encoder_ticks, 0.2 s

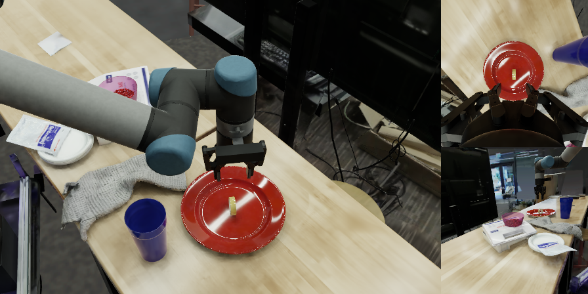R joints -200 -67 94 -116 -90 80, 625 -83 151, 1 0 -100, -98 18 -1, 60. Camera 418 -665 924, 19 64 -74, 96 -29 0
-226,1282,3114,723,1025,2962,60

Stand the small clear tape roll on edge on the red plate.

done
